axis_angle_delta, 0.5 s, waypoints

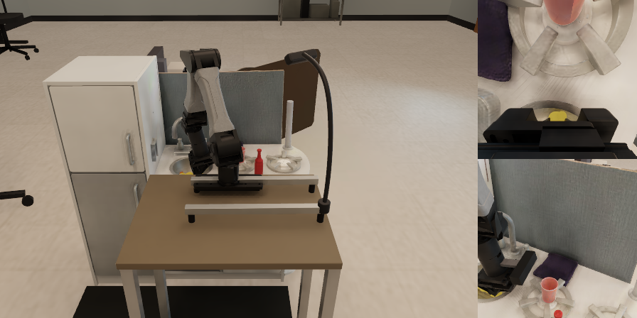R 301 135 -32, 11 -19 -98, -98 -18 -7, 26. Camera -962 -36 740, 87 1 -49, 0 -100 0

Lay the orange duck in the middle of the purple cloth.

position: 3.3 -3.4 7.6; rotation: 0.22 -0.96 -0.14 0.9; gripper: 1.3
